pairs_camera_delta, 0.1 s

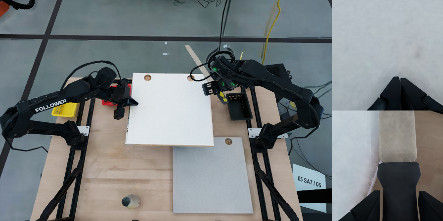R 228 -102 912, -18 8 98, 94 -29 19, 25. L -138 -31 898, 77 26 58, 0 91 -41, 0. Camera 1025, 0 -41 -91

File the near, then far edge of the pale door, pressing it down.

R: position x=+3 y=+0 z=+1 rotation rx=-0.4 ry=+0.2 rz=+0.3 grip=-25 | L: position x=-1 y=+1 z=+2 rotation rx=-0.3 ry=-1.3 rz=+0.1
